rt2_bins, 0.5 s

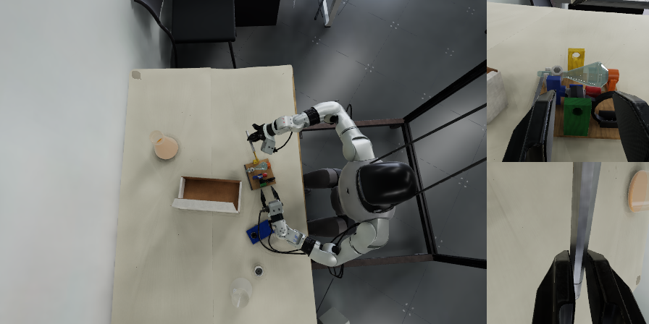R 353 -272 104, 75 6 -66, 66 -11 74, 10. L 307 -60 72, 18 -98 -11, -98 -18 1, 38. Camera 417 89 1143, -2 -25 -97, -100 10 0

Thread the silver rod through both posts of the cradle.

0 129 107 102 100 125 131 255 128 128 128 128 128 128 137
